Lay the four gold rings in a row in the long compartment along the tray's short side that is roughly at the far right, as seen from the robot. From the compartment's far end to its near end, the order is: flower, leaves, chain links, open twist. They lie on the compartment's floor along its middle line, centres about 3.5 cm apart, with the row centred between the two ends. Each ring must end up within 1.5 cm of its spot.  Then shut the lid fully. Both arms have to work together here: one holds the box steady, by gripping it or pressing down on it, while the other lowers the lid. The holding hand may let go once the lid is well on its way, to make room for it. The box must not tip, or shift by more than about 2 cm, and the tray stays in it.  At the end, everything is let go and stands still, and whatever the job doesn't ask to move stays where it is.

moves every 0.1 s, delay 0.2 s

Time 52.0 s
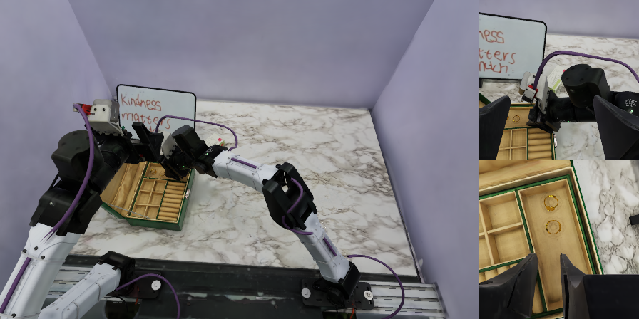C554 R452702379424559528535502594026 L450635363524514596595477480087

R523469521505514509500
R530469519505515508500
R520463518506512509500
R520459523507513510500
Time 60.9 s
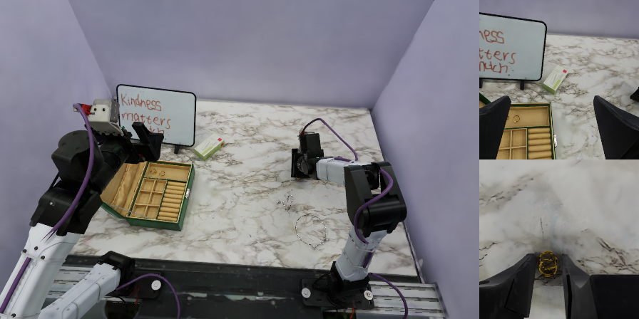C554 R564722394499579561600500502029 L450635363524514596595477480087

R501505496
R501505496498500499494
R501505495498500499494
R501505495498500499488
R501505495498500499488
R501504495498500499488
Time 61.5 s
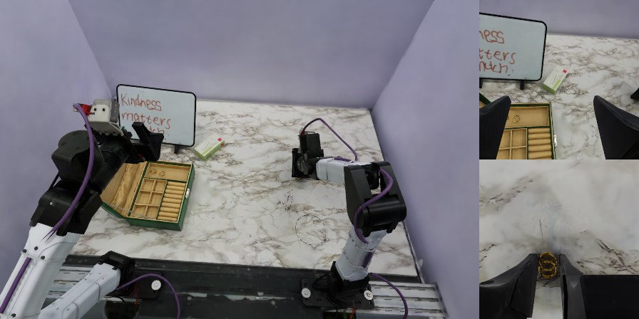C554 R564722394499579562600500501022 L450635363524514596595477480087

R501504494497500499490
R501505494497500500494
R501505494497500500494
R501500495499500500494
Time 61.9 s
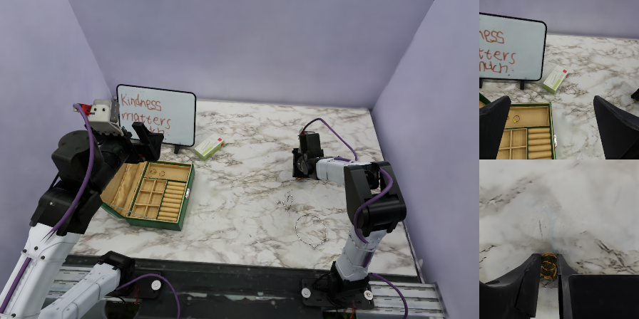C554 R564722395500578562600500501019 L450635363524514596595477480087

R500496496500500500504
R500484499503500501500
R500472501506500502500
R491458503510497503500
R481444504514494504500
R467442507516490504500
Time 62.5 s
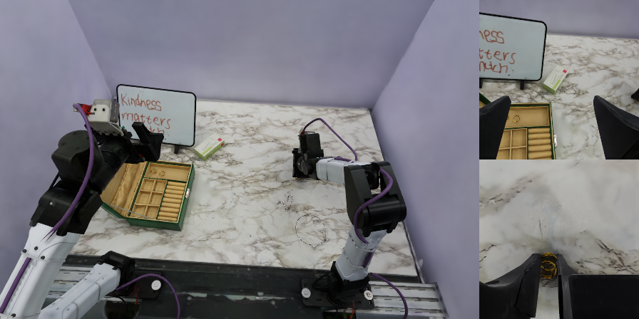C554 R564722393499579561600500501019 L450635363524514596595477480087

R454446507516486504500
R447456504513484504500
R461464505511488503500
R462462508511487503500
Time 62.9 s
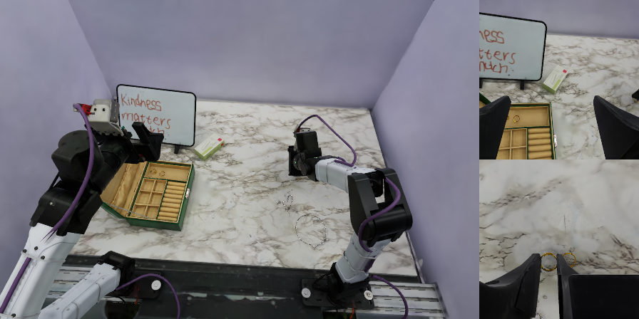C554 R554715392491576564599502511019 L450635363524514596595477480087

R460459510512487503500
R450456510513484504500
R457456513513486504500
R456458512513486504500
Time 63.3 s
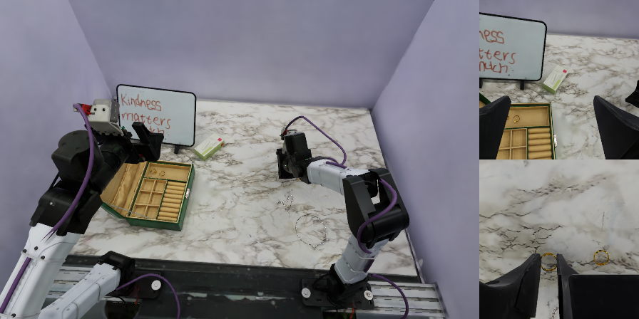C554 R544714389484576563598503522019 L450635363524514596595477480087

R457461511512486504500
R449461509512484504500
R457464509511486504500
R456464509511486504500
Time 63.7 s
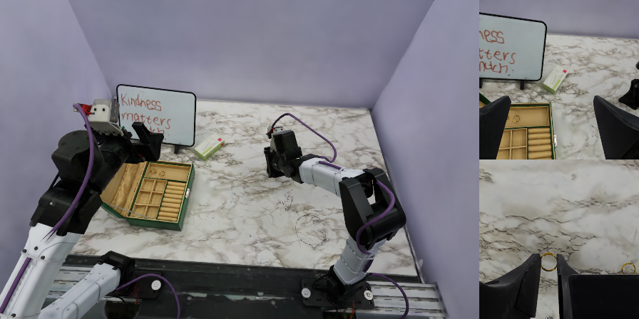C554 R533711389475574562594503534019 L450635363524514596595477480087

R456464508511486504500
R447462507511483504500
R455463507511486505500
R455463507510485505500
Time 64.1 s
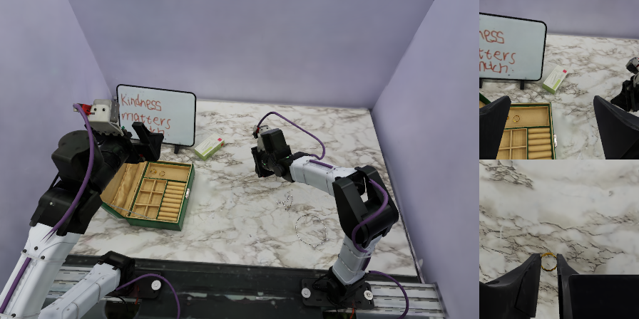C554 R522709388467573559589503545019 L450635363524514596595477480087

R455463506510485505500
R446461506510483505500
R454463505510486506500
R453463503510485506500
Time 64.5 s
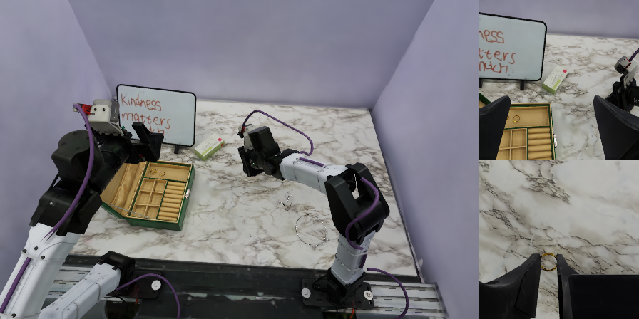C554 R511707387459573555583503556019 L450635363524514596595477480087

R454463503510485506500
R446461503510483506500
R454462503510486506500
R454462501510485506500
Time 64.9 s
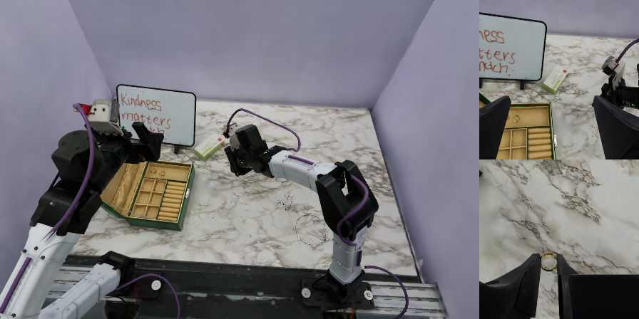C554 R500705386452572551575504566019 L450635363524514596595477480087

R454462500510484506500
R446460501510482507500
R454461501509485507500
R454464499509484507500
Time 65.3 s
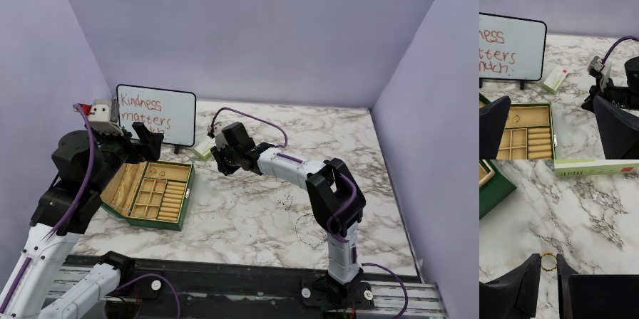C554 R489704385446571545566503575019 L450635363524514596595477480087

R453466498509484507500
R446465499509482507500
R440468496509480507500
R440470494509480507500
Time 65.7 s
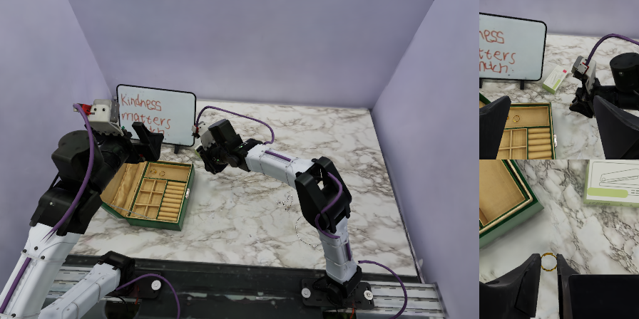C554 R477703385440570539557503582019 L450635363524514596595477480087

R442471494508480507500
R457471496508485507500
R457471497508485507500
R456472495508483507500
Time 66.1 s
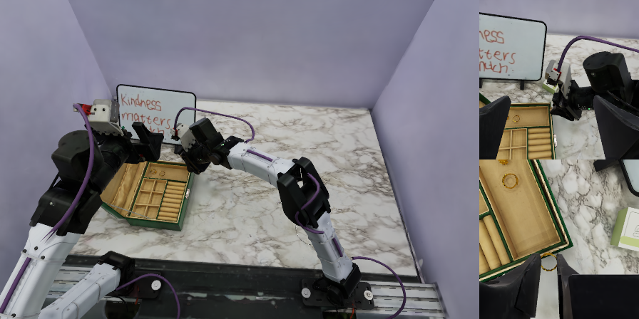C554 R462704384433569529543503590019 L450635363524514596595477480087

R455469498508484509500
R461478495507486508500
R471487492506488506500
R478485496506491507500
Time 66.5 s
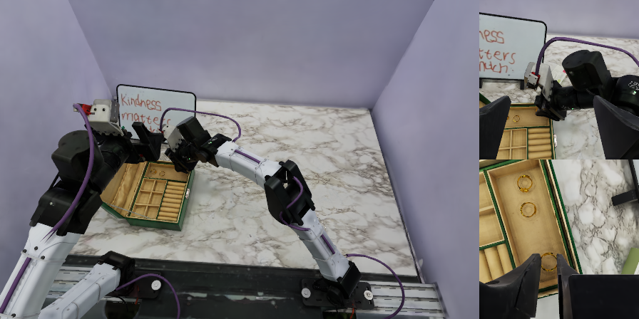C554 R453706383430568522533502595019 L450635363524514596595477480087

R481481499507493508500
R483472502508495509500
R483466503508496510500
R484466503508496510500
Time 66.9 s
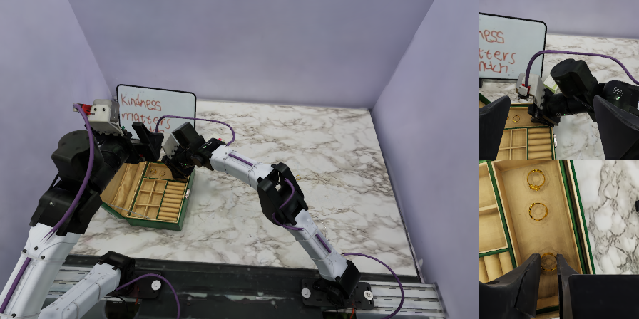C554 R451712382431570518529504596019 L450635363524514596595477480087

R484466503508496510500
R484466503508496509500
R484467503508496509500
R486468502507496509500
R487469502507497508500
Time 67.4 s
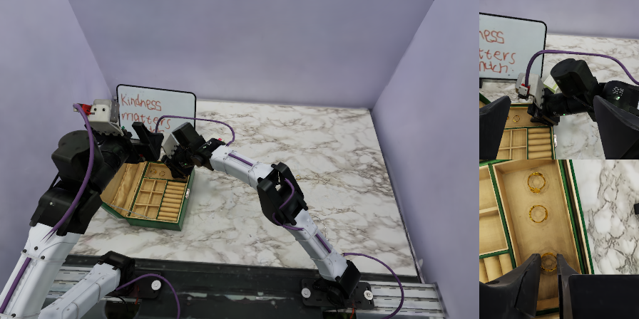C554 R450711382429568519528503596019 L450635363524514596595477480087

R491476502505498506500
R496482502503500503500
R499491502
R501497502500501500500
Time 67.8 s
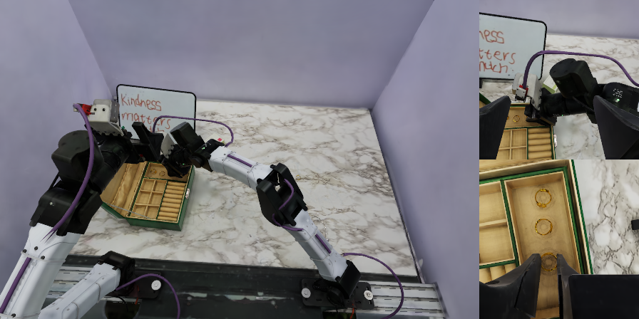C554 R447709382426564519525500597019 L450635363524514596595477480087

R502501502
R502502501
R503505501499501498500
R504509500498501498500
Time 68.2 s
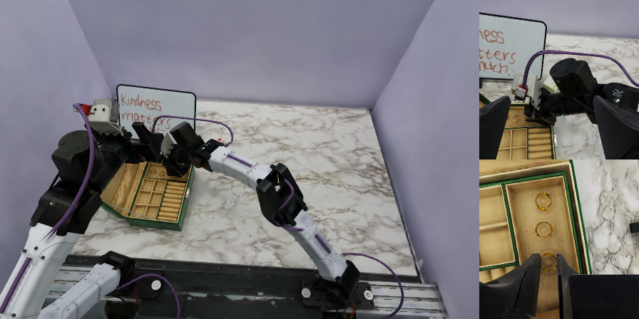C554 R447709382425564519525499597019 L450635363524514596595477480087

R504512500498501497500
R504514500497501497500
R504516500497501497500
R504517500497501496500
R504517500497501496500
R505517500497501496500
R505517500497501496500
R505517500497501496500
R504517500497501496500
R504514500498501497500
R504509500498501498500
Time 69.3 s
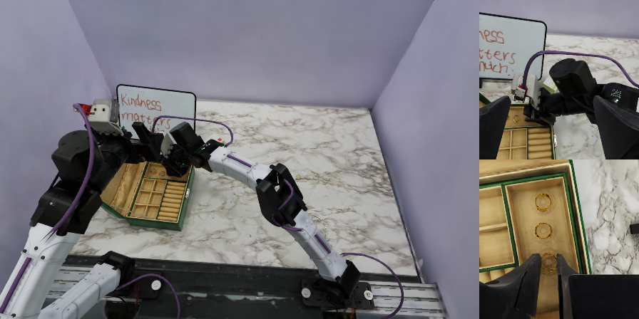C554 R447710382426564519524500597019 L450635363524514596595477480087

R503502501
R503502501
R503502501
R503502501
R503502501
R503502500
R502502500
R502502499
R502502499
R502502499
R502502499
R502502499
R502502499500500499514
R501502498500500499507
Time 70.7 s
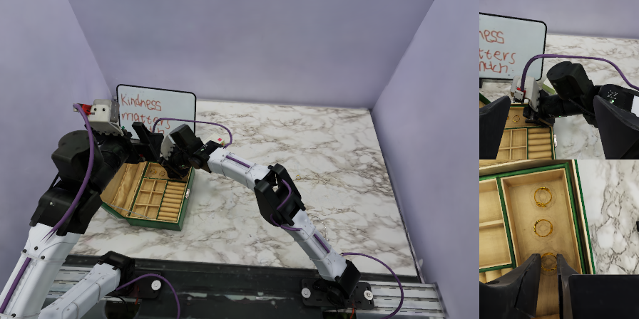C554 R447712382427565518524501597019 L450635363524514596595477480087

R501502499500500499505
R502502502
R503502502
R503502502
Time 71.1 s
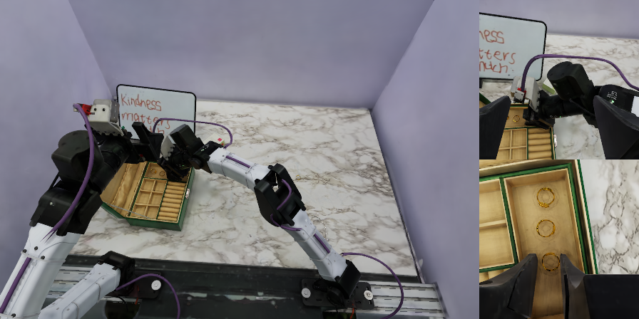C554 R447712381426565517524502597026 L450635363524514596595477480087

R502502501
R502498501
R501493500501500500500
R501481501502500502500
R501470501504500503500
R503451502506501506500
R505433503508501509500
R516432507508503510500
R525433511508505510500
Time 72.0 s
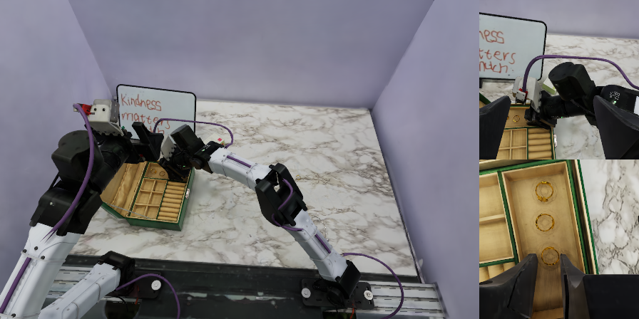C554 R450711380428567518525501597026 L450635363524514596595477480087

R533443515507507509500
R535453520506509508500
R535461521506510507500
R534466518505509507500
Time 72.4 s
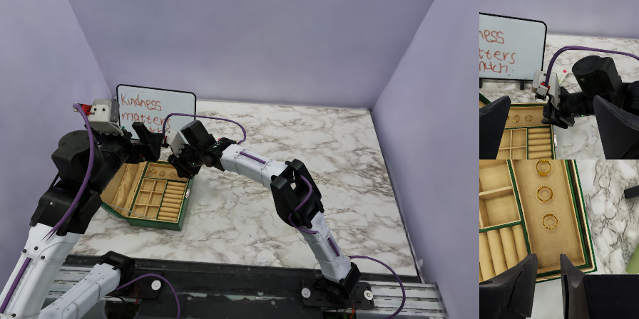C554 R462702380430567523531500595026 L450635363524514596595477480087

R519466514506506508500
R518466514506506509500
R520466516507507509500
R529471515506508507500
